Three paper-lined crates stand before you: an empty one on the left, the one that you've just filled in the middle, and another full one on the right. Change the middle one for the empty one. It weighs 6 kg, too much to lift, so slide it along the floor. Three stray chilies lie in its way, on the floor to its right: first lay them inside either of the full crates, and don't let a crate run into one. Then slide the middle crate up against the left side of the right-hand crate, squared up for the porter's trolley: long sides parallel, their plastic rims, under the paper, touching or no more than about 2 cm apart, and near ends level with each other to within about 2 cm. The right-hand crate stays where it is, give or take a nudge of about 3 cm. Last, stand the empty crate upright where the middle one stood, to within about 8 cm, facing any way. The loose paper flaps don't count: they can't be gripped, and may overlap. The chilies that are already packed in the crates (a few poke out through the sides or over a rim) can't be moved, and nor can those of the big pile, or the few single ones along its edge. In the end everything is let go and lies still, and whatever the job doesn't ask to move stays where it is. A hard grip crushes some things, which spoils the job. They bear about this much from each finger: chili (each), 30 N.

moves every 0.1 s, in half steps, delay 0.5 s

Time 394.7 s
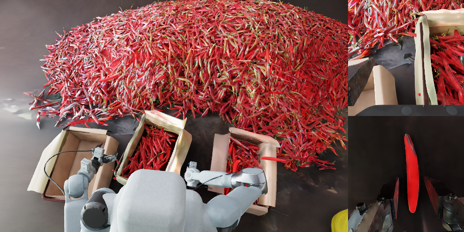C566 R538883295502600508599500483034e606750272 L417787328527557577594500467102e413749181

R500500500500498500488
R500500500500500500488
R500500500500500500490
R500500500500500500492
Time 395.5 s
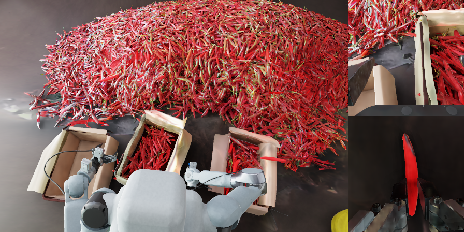C566 R538883295502600508599500484009e606751272 L417787328527557577594500467102e413749181

R500438500500500500504
R498402502502496502500 L502506510498508502495e443476509
R494382501504492501500 L505512517497518507495e411472525
R490370502504492501500e544454472 L506526523494528511488
R486366503505492503500e542456466 L508530531492534514489
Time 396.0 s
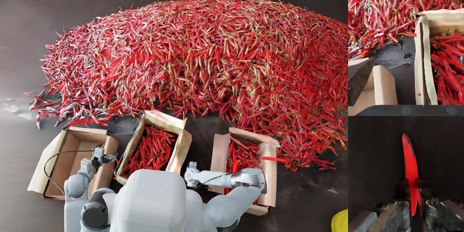C566 R538880294502600508599499484009e608747272 L417787328527557577594500467102e410748182

R488366502507492503500 L505530538492536514488
R488366500505490503500 L507530539492538514488e386466596
R477370517505488503500 L505530540493538516488e391456603
R470374534509488502500 L507532537493538516488
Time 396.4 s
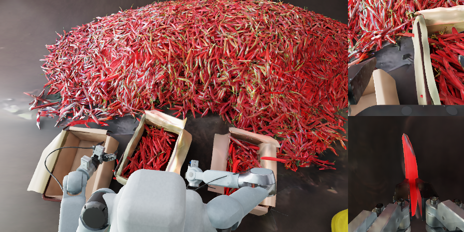C566 R539860295503599510599498487009e614740270 L419789332534560573589503455095e398745188

R450400560509488502500e486492543 L505532538492538514488
R435424579508488501500 L503532540492538514488
R423456600508490501500 L501530540493536516488
R422482608508490501500 L503530538491536516488
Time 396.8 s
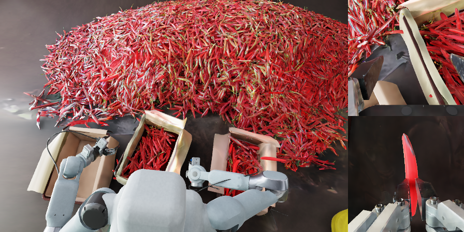C566 R537834295502599512600499494009e619732268 L421794340546567558573509432078e376740207

R425498609508492501500 L505530538491538516488e459416640
R428504607506494499500e427488591 L501532540493538516488
R428506605506494499500e423478589 L497532539493536516488
R431506610508492497500 L502530544493538516488
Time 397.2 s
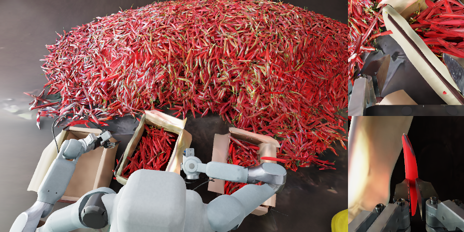C566 R524818309499599517600501502009e614731279 L423800348552575540549512414063e362730231

R438528593504492497500 L510520553494536511488
R442546584504494499500 L508518553494536513488
R466568559504496499500 L507524552494536513488
R482584534e461522511 L511526549494536511488
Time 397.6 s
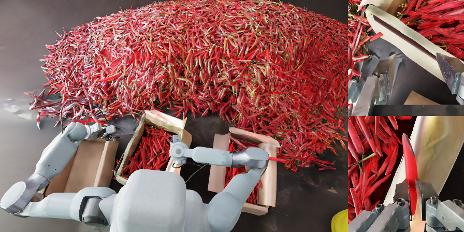C566 R507817330497598522600501509009e599732296 L424807354552583520521510403047e358725256

R498588513500500498500e474526501 L506548544494534513488e550504596
R503582508502498498500 L504568542494532513488e552496592
R508576499 L496574525494518509488
R506566497 L496566511497506505490
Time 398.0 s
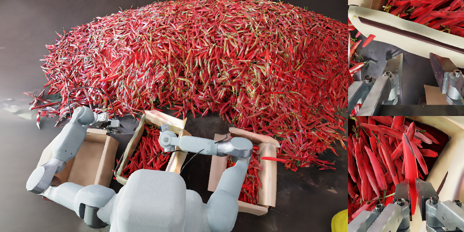C566 R494825347495597525599501516009e586734306 L427812363546589501491506401031e368738275

R504536499 L490540502498500502492
R502512500e499514492 L498514498498500500495e497490505
Re501508494 Le494488503
L496500501
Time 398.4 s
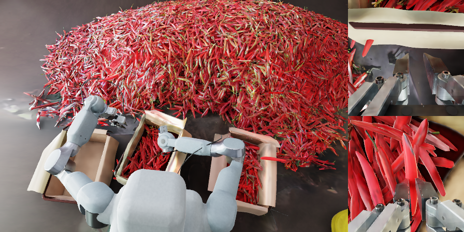C566 R494842349495597526599500517009e581739306 L429824370538592488469501405015e377741291

hold
hold
R502502500500500500521
R502500500500500500521
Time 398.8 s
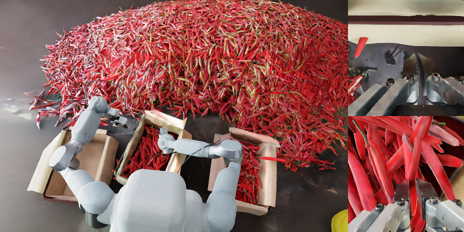C566 R494846349496597525599500517009e579742305 L428829370537592487468500405003e380742294

R502500500500500500515
R502500500500500500505
hold
hold
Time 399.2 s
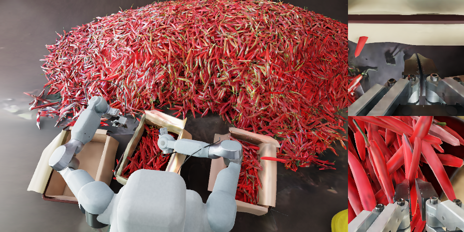C566 R494846349496597525599500517013e579742304 L428829370537592487468500405002e380741294

hold
R498472500
R498442500
R497408492500502502509
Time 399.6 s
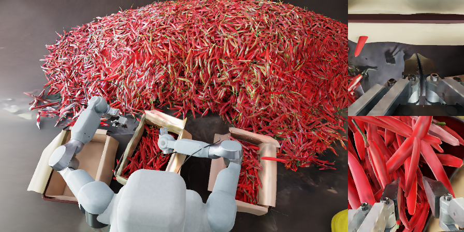C566 R494846349496597525599500517029e580742304 L428829370537592487468500405002e380741294

R496392478500506500509
R495418438496516503508
R492450402494526503500
R497482374490530502500
R493494371489530504500
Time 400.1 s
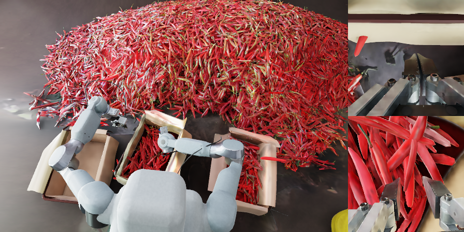C566 R495837347497597524599499515032e582740305 L428829370537592487468500405002e380741294

R496500370488532502500e497512494
R499498372488532502500e491500506
R498498378490528502500
R501500384490528502500
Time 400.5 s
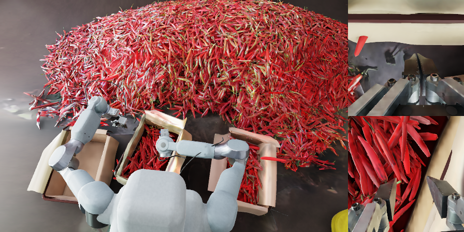C566 R496825328501598521600500494040e584739304 L428829370537592487468500405002e380741294

R499518417492518501500e481486520
R500534453496508501500e483490515
R504524487
R503510495
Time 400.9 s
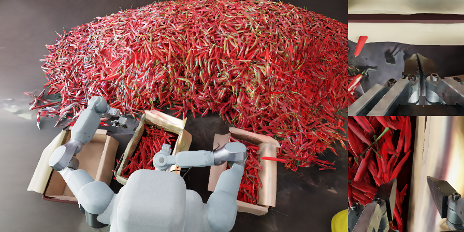C566 R496825306504599513596500472040e583741303 L428829370537592487468500405002e380741294

hold
hold
hold
R500518500 L510524500
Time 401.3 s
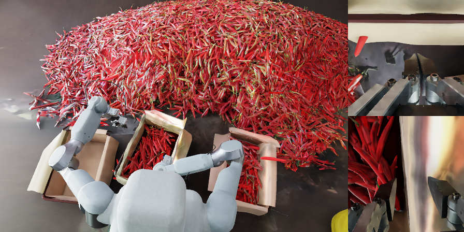C566 R496829294504599509593500463040e581740305 L428829370537592487468500405002e380742294

R502534502502500498500 L518548499
R504542501e489504504 L526574489
R500542500e491502504 L527584483e520518507
R503540504500500500495 L531590480e522518508
R502542502500500500495 L529592480
R504538499500500498490 L527582483
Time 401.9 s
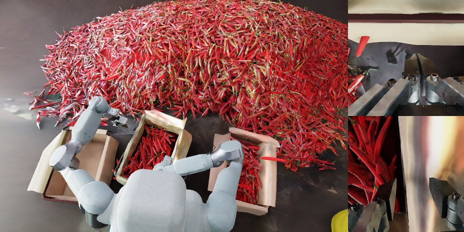C566 R496833294504599510593500463040e580741305 L430832371537592488468501405002e381743294

R504534499500500498490 L521574482
R511520494500500500490 L530538484
R526508485500500500490 L541510480
R529502482500500500492 L542494486
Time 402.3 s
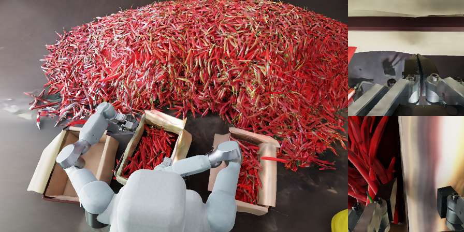C566 R496841294504599510593500463036e579743304 L437849369537592489468501405002e386747296

R534502477497500496495 L543492488
R539504479497500494500 L545492488499502494500
R539504481495500493500 L545490490499502494500
R544506484495500493500 L547490491499500494500
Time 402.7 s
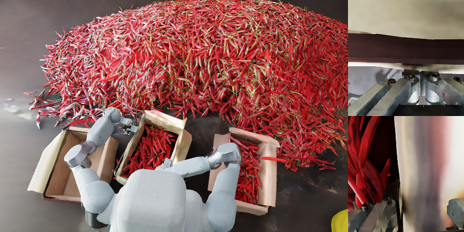C566 R497845294503599511593502463024e580745303 L442858367536593488469500405002e391751297

R548506485494500491506 L551488491501502492500
R550506487496500491500 L553486492501502492500
R551506489496502491500 L553484492499500492500e501496506
R553506490496502491500 L554484494501502492500e501496508
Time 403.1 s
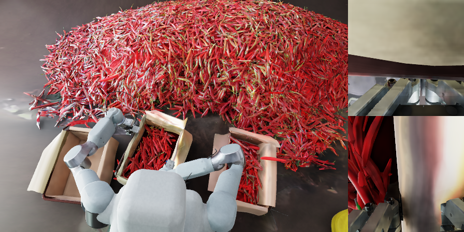C566 R498844293500599513593504464022e583744301 L443858366534593489471499404002e390751296

R553506492496500491500 L554482496501502492500
R553506492497500492500 L554482496501502492500
R554506494499502492500 L554482496500502490500
R554504494498502490500 L554482496500500490500
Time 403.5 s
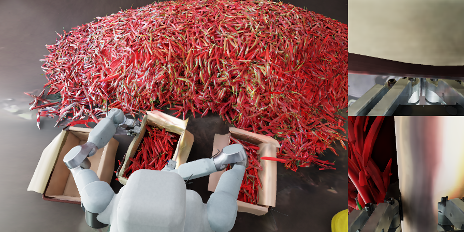C566 R501844293500599513594504465022e586742300 L446857365534593489473499404002e390751296

R552504495498502490500 L555482498501500492500
R554506496496500491500 L555480498501502492500
R552506496496500491500 L555480498501502492500
R555506498498502490500 L557480498501500492500
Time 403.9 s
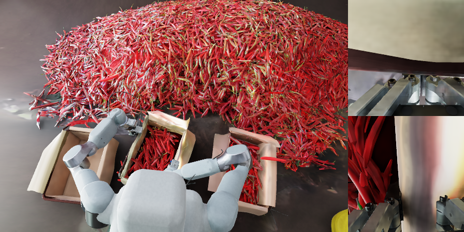C566 R505843293500599513594505467022e590740299 L449856365535593490474499403002e390751296

R555506498498502490500 L557480498501500492500
R557506498498502490500 L557480498500502490500
R555506498498502490500 L557480498500502490500
R555506498498502490500 L557480498501502492500
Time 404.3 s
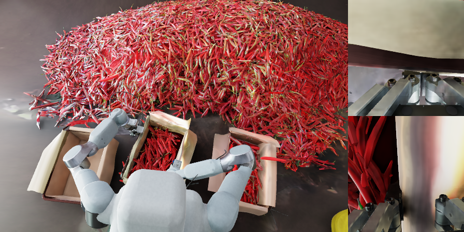C566 R509843294500599513595504468022e593738298 L451855365535593490476499403002e390751296

R555506498498502490500 L557480500501500492500
R555506500498502490500 L557478500500502490500
R555504500499502492500 L557478498502502489500e506498509
R557504500499504492500 L557478498501500492500e505496507
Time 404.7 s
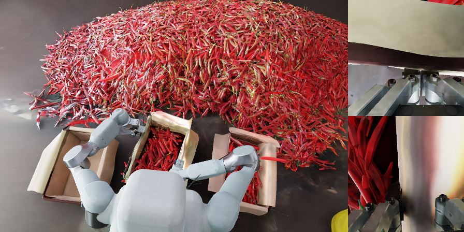C566 R512842294500599514595504469022e596736297 L454854365536593490478499403002e390751296

R555504500498504490500 L557478498501502492500
R553506500498502490500 L555478498501502492500
R553506500498502490500 L555478498501502492500
R555506502498502490500 L557476498501502492500
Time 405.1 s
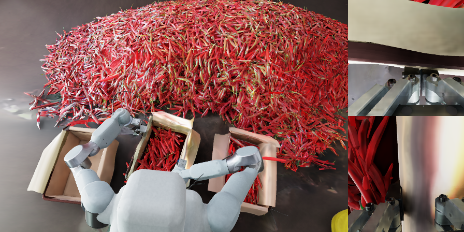C566 R516842295500599514595504470022e600734295 L458853365537592491480499402002e391751297

R555504502500502490500 L555476498501502492500
R556504504500502490500 L555476500502502489500
R556504504499504492500 L555476500502502491500
R556504504499504492500 L555478498501500492500
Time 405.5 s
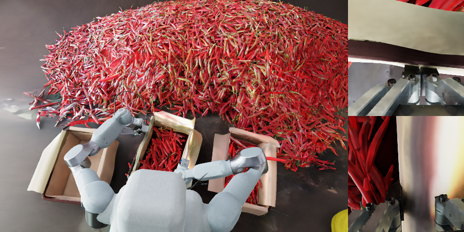C566 R520841295500599515596504471021e603731293 L461851365537592492481499402002e391751297

R556504504500502490500 L555478498501500492500
R554504504500502490500 L553478498501502492500
R556504504498504490500 L553478498501502492500
R556504504498504490500 L555476498501502492500
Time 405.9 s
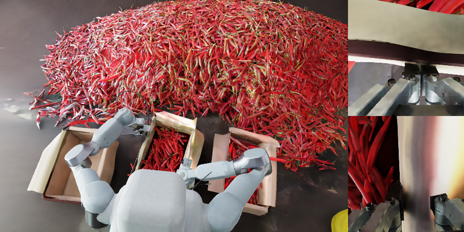C566 R524841296500599515596504472021e606729291 L464850365538592492483499401002e391751297

R556504506500504490500 L555476498501502492500
R556504506501502492500 L553476498500500490500
R556504506501502492500 L553476498502500489500
R556504506500504490500 L555476498502502491500
